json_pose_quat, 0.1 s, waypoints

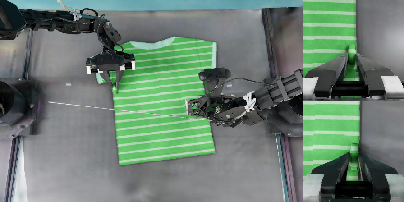R 22 -180 18, 48 6 -88, 10 -99 -1, 12. L 72 122 31, -65 -4 -76, -11 99 4, 11. Camera -239 -3 902, 28 0 -96, -1 -100 0
{"right": {"position": [0.022, -0.180, 0.018], "rotation": [0.017, -0.968, -0.048, -0.247], "gripper": 0.012}, "left": {"position": [0.072, 0.122, 0.031], "rotation": [0.348, 0.061, -0.935, -0.001], "gripper": 0.011}}

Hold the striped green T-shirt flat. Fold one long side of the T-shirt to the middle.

{"right": {"position": [0.023, -0.183, 0.017], "rotation": [0.010, -0.968, -0.047, -0.247], "gripper": 0.000}, "left": {"position": [0.074, 0.106, 0.068], "rotation": [0.346, 0.050, -0.937, 0.018], "gripper": 0.000}}
